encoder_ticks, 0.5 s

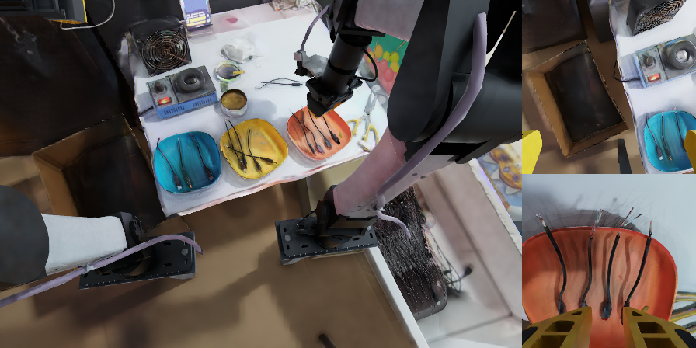R joints -8 94 64 -62 0 -34, 268 -225 73, -4 1 -100, 45 -89 -2, 20. L joints 13 77 97 -83 6 12, 278 236 307, 48 0 -88, 0 -100 -1, 94. Camera -80 4 552, 39 -12 -91, -14 -99 7
1962,3112,2771,1340,2053,1661,20,2193,2926,3155,1107,2118,2182,94

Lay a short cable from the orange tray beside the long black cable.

1959,3104,2720,1394,2057,1718,20,2193,2926,3155,1107,2118,2182,94
